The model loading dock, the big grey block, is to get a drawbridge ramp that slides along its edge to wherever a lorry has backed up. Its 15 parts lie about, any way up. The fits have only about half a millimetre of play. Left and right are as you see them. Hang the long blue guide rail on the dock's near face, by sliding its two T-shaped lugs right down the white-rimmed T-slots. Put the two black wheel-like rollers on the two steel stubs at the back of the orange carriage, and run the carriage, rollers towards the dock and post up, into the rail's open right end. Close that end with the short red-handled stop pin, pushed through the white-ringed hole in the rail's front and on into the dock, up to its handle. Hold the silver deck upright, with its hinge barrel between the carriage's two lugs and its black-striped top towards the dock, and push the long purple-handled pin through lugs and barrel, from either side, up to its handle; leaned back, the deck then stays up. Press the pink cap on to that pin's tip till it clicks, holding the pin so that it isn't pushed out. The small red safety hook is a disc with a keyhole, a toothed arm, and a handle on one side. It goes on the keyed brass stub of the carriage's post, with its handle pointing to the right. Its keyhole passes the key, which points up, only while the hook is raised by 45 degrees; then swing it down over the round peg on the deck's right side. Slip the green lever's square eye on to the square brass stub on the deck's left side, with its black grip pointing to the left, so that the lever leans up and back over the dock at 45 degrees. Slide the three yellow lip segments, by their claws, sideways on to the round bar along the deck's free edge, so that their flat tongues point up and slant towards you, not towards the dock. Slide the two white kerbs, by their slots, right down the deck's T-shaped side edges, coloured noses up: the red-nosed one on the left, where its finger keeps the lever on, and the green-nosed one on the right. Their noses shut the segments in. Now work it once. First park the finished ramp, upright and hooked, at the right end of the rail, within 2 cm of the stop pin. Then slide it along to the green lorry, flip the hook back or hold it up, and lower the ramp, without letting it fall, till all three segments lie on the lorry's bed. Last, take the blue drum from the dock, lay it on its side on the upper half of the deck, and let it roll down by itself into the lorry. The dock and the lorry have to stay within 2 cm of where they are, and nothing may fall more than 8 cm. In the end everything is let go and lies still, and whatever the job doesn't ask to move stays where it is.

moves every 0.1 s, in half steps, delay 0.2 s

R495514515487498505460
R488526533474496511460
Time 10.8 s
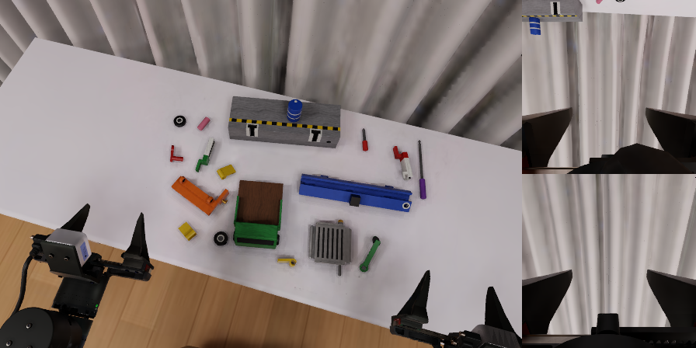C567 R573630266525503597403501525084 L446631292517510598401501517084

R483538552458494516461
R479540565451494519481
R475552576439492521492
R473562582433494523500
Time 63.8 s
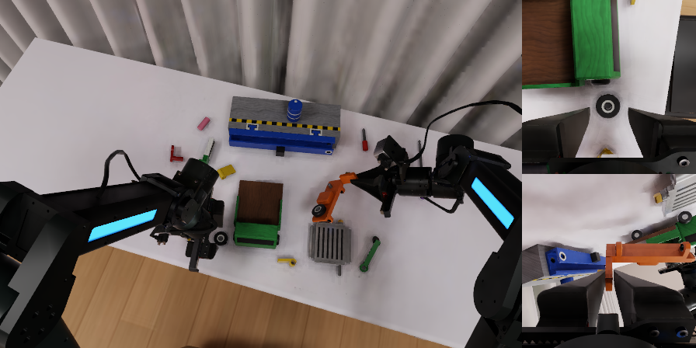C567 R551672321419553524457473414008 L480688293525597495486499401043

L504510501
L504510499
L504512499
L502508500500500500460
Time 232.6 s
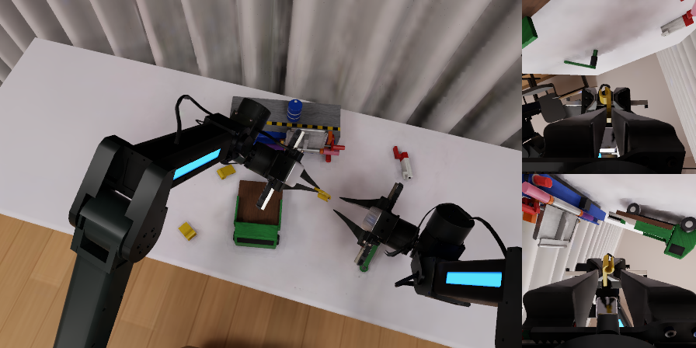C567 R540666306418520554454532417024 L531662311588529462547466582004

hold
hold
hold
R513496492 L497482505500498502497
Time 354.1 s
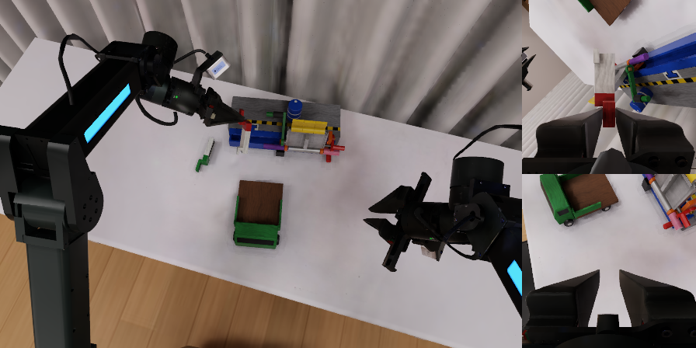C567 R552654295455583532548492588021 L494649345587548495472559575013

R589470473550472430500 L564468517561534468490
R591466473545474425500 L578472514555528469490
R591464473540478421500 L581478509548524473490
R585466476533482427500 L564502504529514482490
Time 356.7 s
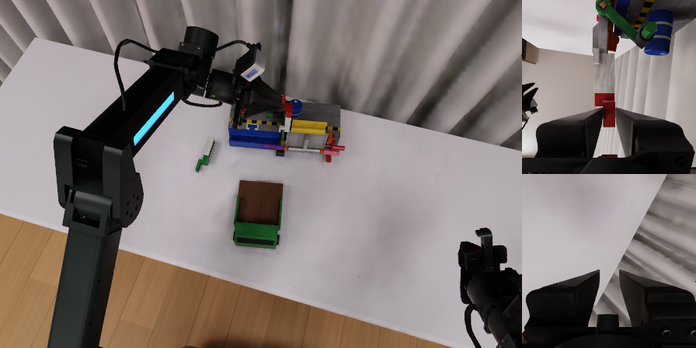C567 R586644280517570569476435572021 L515646350596525488509511599013

L498494502
L498494502
L499496504
L499496504
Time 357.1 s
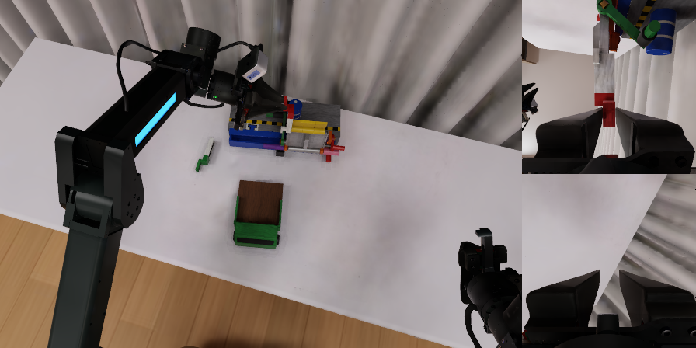C567 R586644280517570569476435572021 L516646350596525488510511599013

hold
hold
hold
hold
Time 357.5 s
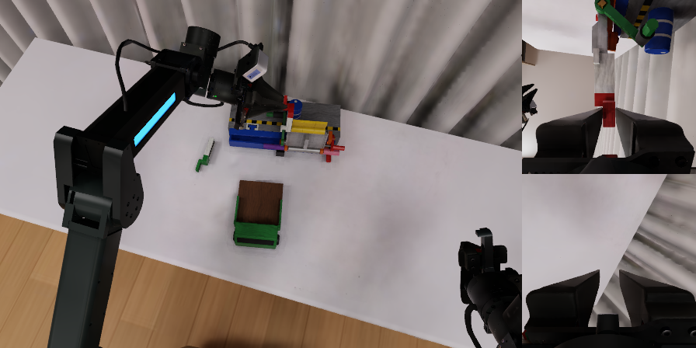C567 R586644280517570569476435572021 L516646350596526489509510599013

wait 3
L500504500
L500506498500498498490
L500508498
L500508500
L500508500
L500510498502500500490
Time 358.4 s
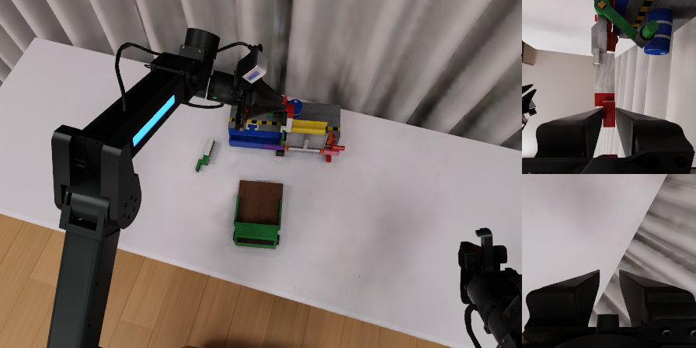C567 R586644280517571569476435572021 L516647350596526490508509599013

L500514498
L500518498
L500516498
L500518498
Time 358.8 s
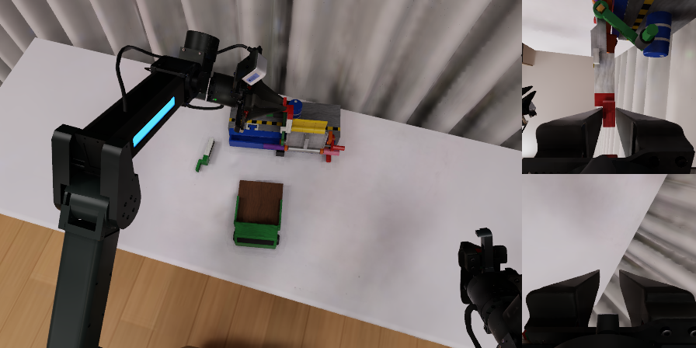C567 R586644280517571569476435572021 L516648350596525490508508599013

L500520498
L500520498
L500522498
L500526498
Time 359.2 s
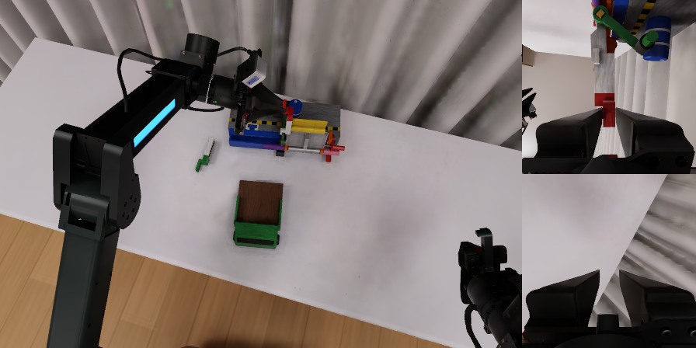C567 R586644280517571569476435572021 L515649350596525490508508599013

L500524498
L500526498
L500528498
L500528498
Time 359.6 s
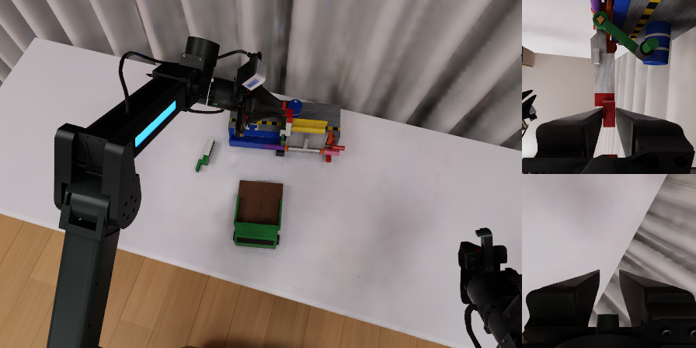C567 R586644280517571569476435572021 L515651350596525490508507599013

L500532498
L502538498
L502538498497498505490
L502540500495498507490
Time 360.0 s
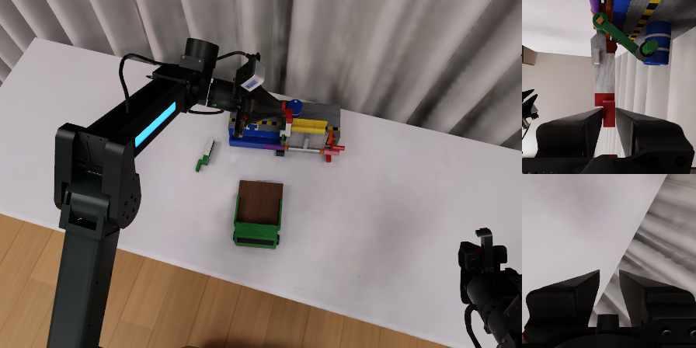C567 R586644280517571569476435572021 L515651350597523490509507599013

L504542499495498507490
L502538498497498507490
L502534498
L502532498
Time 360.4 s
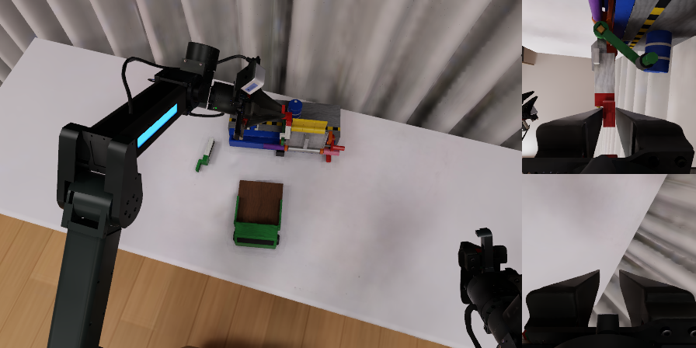C567 R586644280517571569476435572021 L515654349597524490509508599013

L502528498
L500526500
L500524500
L500520500
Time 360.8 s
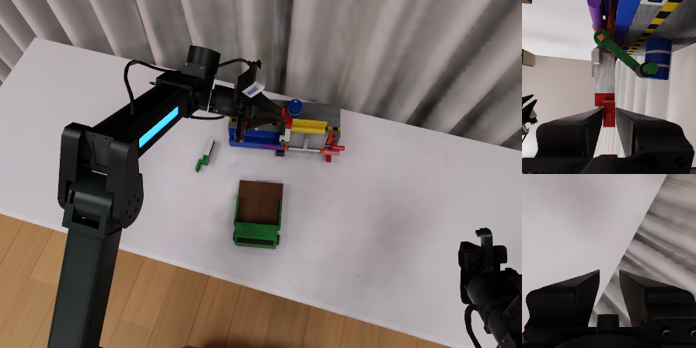C567 R586644280517571569476435572021 L515656349596525490508508599013

L502516500
L500516500
L500516500
L500512500
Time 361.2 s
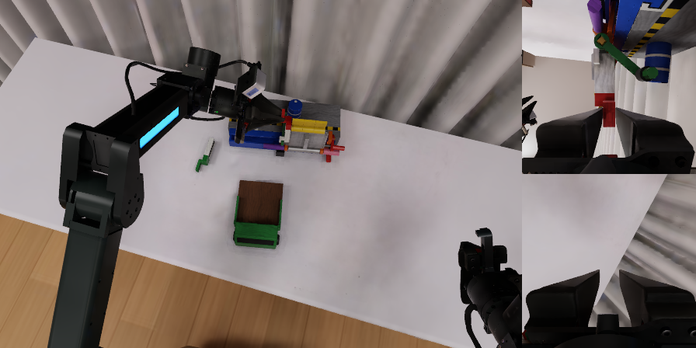C567 R586644280517571569476435572021 L515657349596525490508508599013

L500508500
L500504500
hold
hold
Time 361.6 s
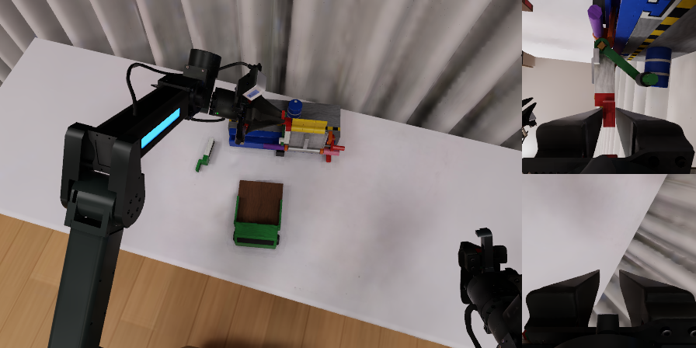C567 R586644280517571569476435572021 L515658349596526490508509599013

hold
L500502500500500500514
L500502500500500500508
L500502500500500500506
L501496496
L501496496
L502494498
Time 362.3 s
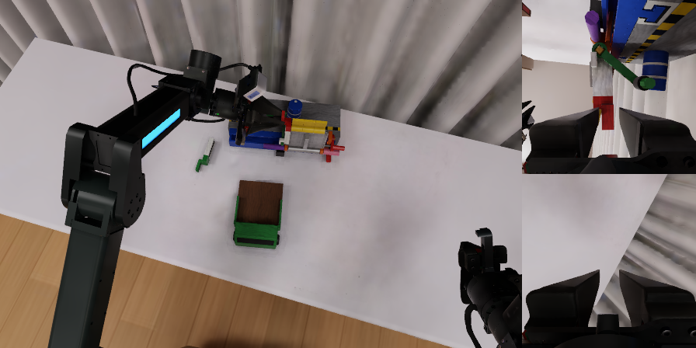C567 R586644280517571569476435572021 L515659349596527491507508599021

L502492498
L502494498
L502494498
L500496500
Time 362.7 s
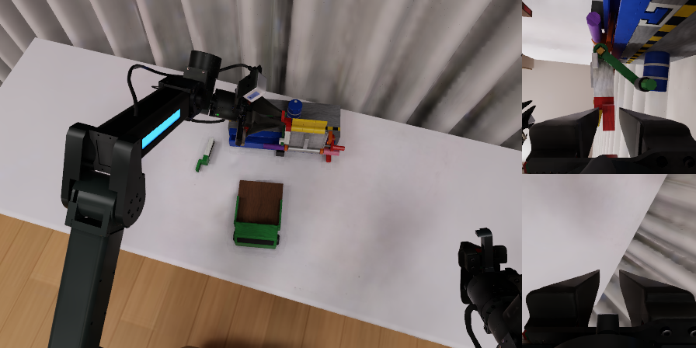C567 R586644280517571569476435572021 L515659349596526490508508599021

hold
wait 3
L486496501
L470492503
L457494500495496507500
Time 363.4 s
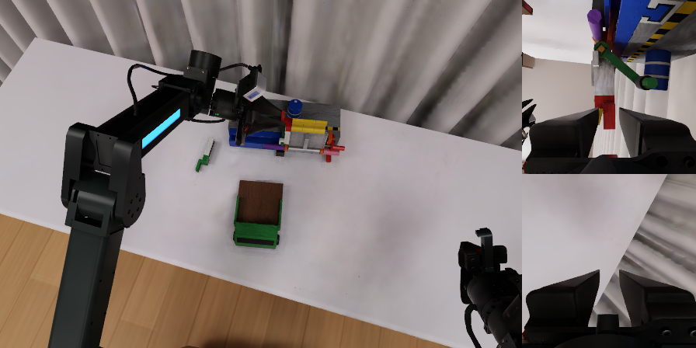C567 R586644280517571569476435572021 L515659349596526490508509599021

L449498499492492514500
L450516491483482528500
L446530486477474539500
L441538480470466548500
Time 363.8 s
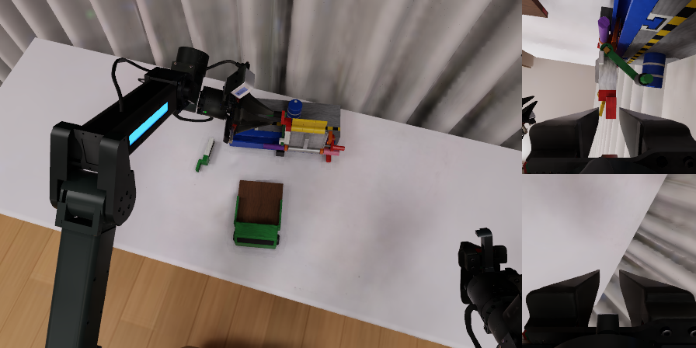C567 R586644280517571569476435572021 L508658349595530492504514599021

L433542480465458553500
L429544479465452555500
L425544479467448555500
L423542480473444552500
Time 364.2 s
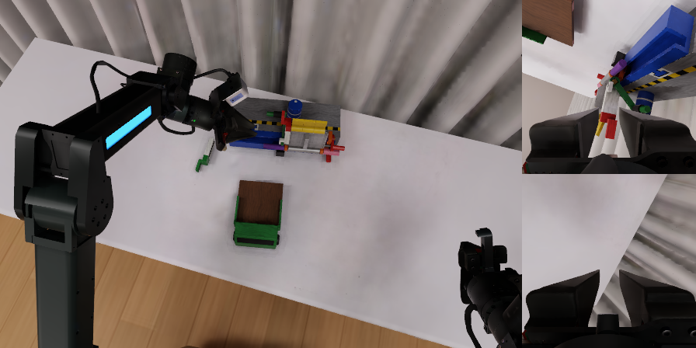C567 R586644280517571569476435572021 L498664344583556501478530593021

L421542482477442551500
L422540484481438550500
L422538484485436550500
L425536481491436549500
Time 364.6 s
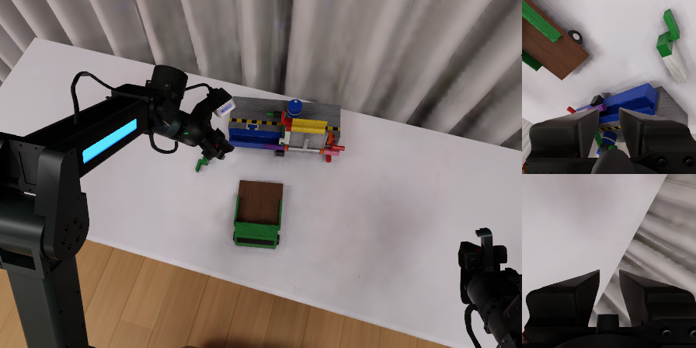C567 R586644280517571569476435572021 L484671338558581512439532572021

L423534482495436548500
L430530486500442543500
L435528490503448538500
L460534501504466524500
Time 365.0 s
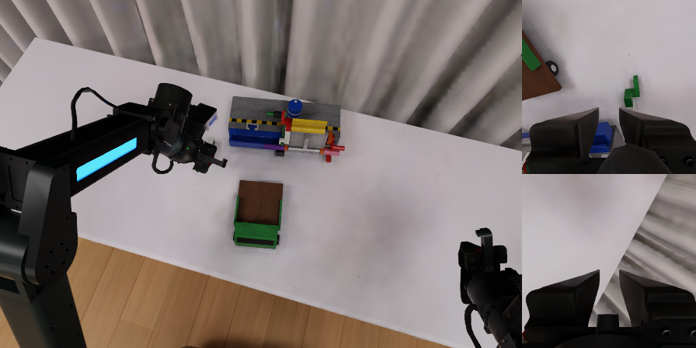C567 R586644280517571569476435572021 L472678333524595520410514542021

L478540514505482513500
L490528514505492505500
L493514507503498506500
L495500507
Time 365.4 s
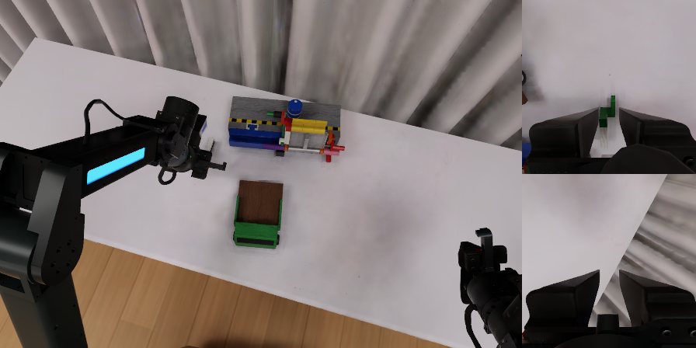C567 R586644280517571569476435572021 L466685333508597523403502525021

L495500505
L495500505
L493500505
L495500505
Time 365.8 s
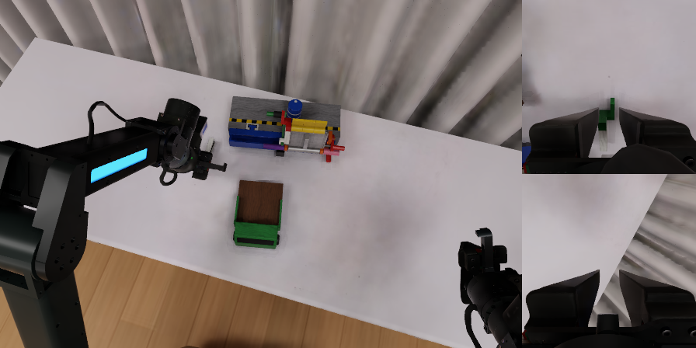C567 R586644280517571569476435572021 L466686333508597524403502525021

L497500505
hold
hold
hold
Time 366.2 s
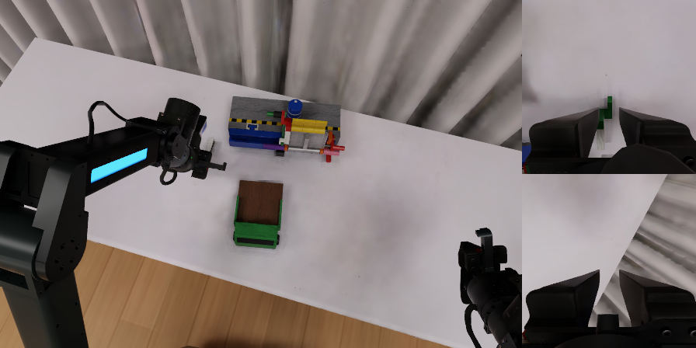C567 R586644280517571569476435572021 L465685333506597525403500524021

hold
L500510502
L501518504
L501516504
L501514504
L501512506
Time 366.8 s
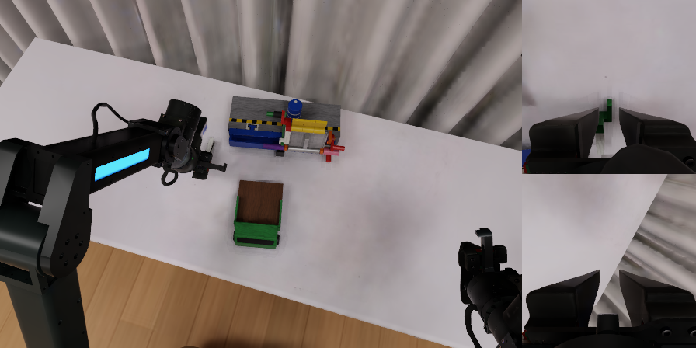C567 R586644280517571569476435572021 L465688334506597525403500524021

L501512504
L501510504
L501510504
L501510504
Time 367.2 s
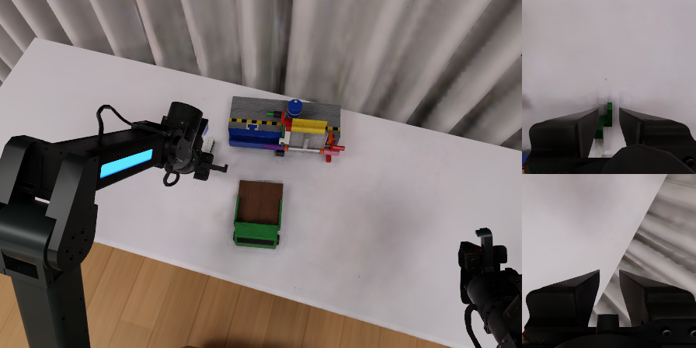C567 R586644280517571569476435572021 L465690334506597525403500524021

L501510504
L498506502502498500479
L498502502502498500479
L498500500500500500491
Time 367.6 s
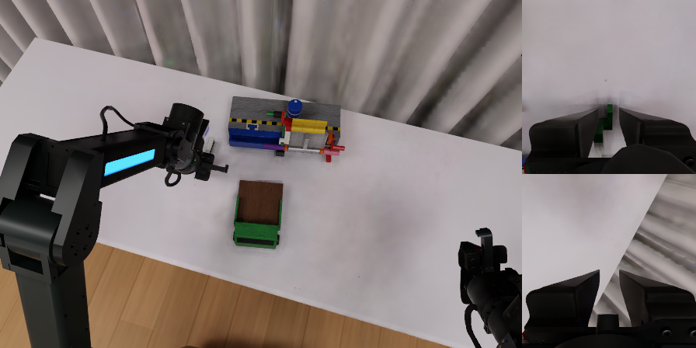C567 R586644280517571569476435572021 L466692335506597525403500524015

hold
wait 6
L502484498
L502468498
L504452491
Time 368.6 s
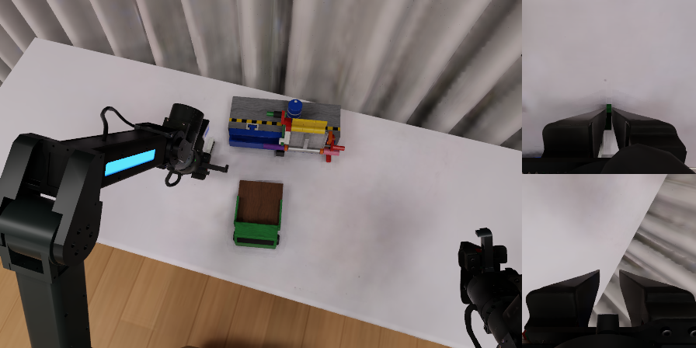C567 R586644280517571569476435572021 L465692335506597525403500524005

L507442484
L518432464
L523424449
L531412439
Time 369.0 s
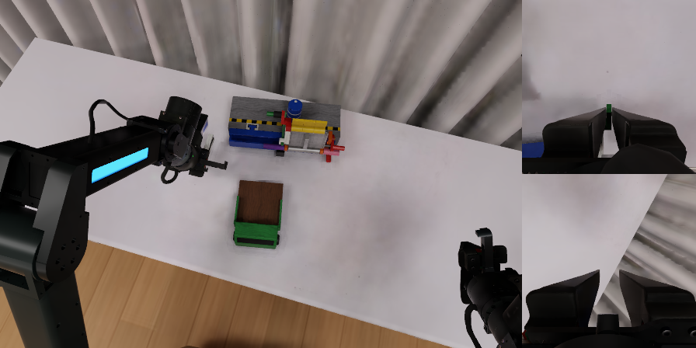C567 R586644280517571569476435572021 L466683333506596526403500525005

L537408434
L548412432498508500496
L554418431498518500496
L562434438496542503496
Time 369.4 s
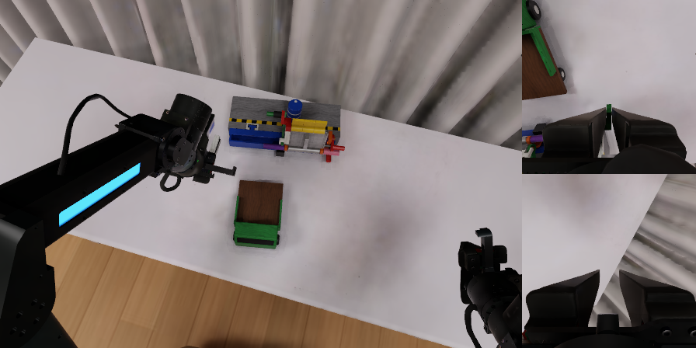C567 R586644280517571569476435572021 L473667323507596526404500526005

L570444448496564503496
L576466458496578503496
L576478461498582502495
L579490467500582500495
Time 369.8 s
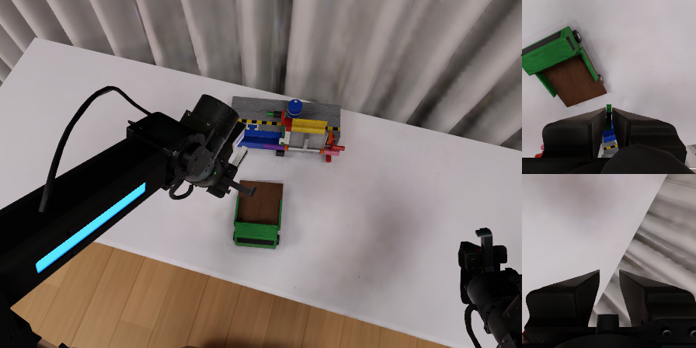C567 R586644280517571569476435572021 L485655312512597521415499553005

L580496469500582500495
L583504475500582498495
L582508479500582498495
L585528486500580498495
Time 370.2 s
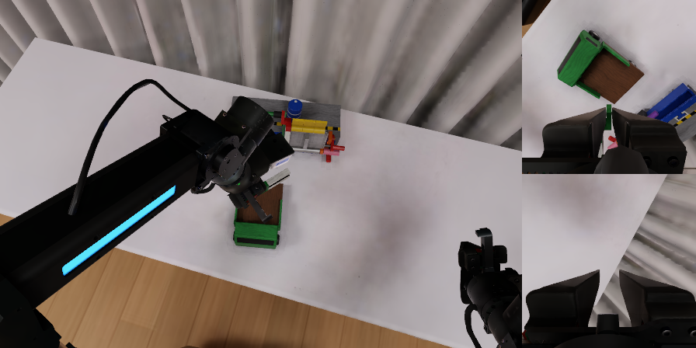C567 R586644280517571569476435572021 L499653307520597513451499587005

L588542492501580496495
L584566505499554496495
L581580518499530496495
L573588529499512496496
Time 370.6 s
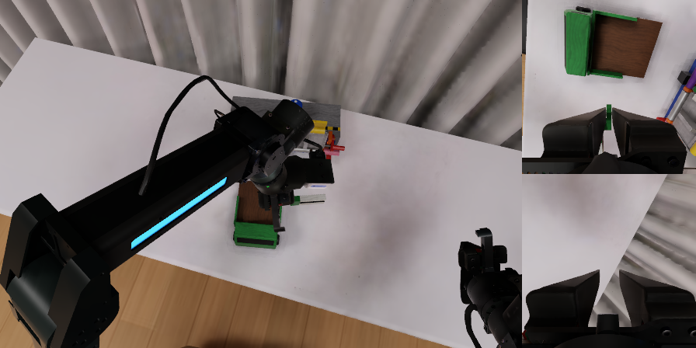C567 R586644280517571569476435572021 L515659306525597502496499600005

L567590532499506496496
L555582533
L546576528
L529562515
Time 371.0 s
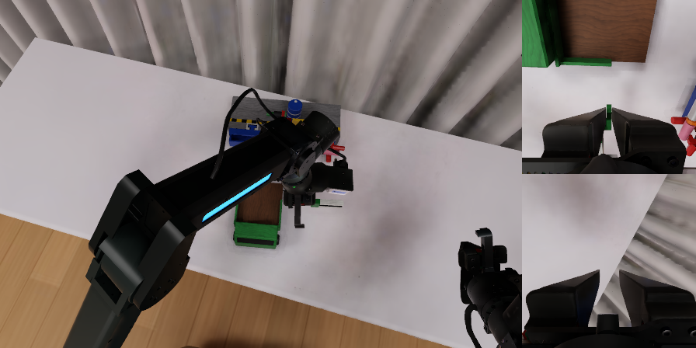C567 R586644280517571569476435572021 L527677312525597500505499600005

L517554505
L512530498
L509512496
L507504495
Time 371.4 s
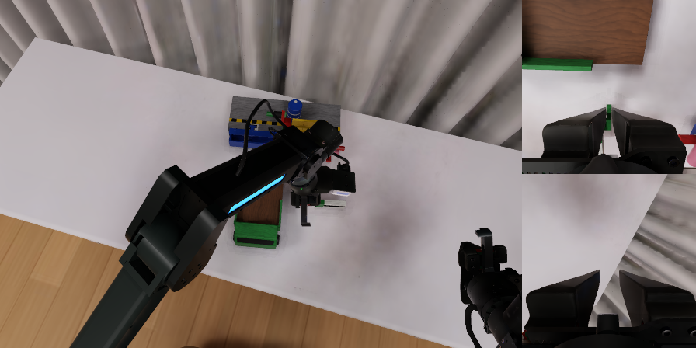C567 R586644280517571569476435572021 L530688315525597500505499600005

L507504495
L505504493
L505502493
L503502495
